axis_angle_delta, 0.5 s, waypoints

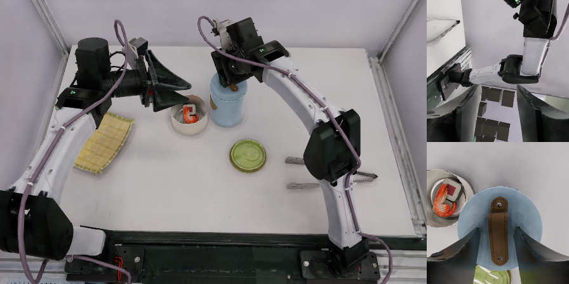R 478 -11 184, 57 36 -73, 52 -85 -1, 38. L 306 95 345, 35 -91 -21, 4 -21 98, 40. Camera -175 13 945, 50 2 -87, 2 -100 0

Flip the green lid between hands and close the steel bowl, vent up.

right position: -1.6 -0.9 4.3; rotation: 0.17 -0.03 -0.99 3.2; gripper: 3.8
left position: 3.5 1.9 -6.0; rotation: 0.97 0.14 0.19 22.5; gripper: 3.2
